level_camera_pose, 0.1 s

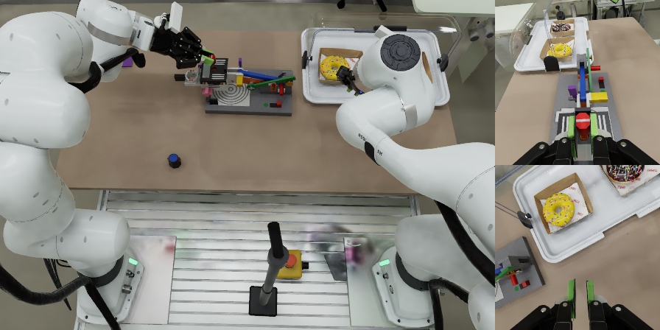R 278 851 608, 4 91 42, 87 18 -47, 17. L -114 883 740, 88 48 -4, -4 -1 -100, 20. Camera 1051, 0 91 42, 100 0 0
R569713402504591542587518453017 L472721435588548496496499400020

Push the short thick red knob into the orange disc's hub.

L472722435588548496496499400000
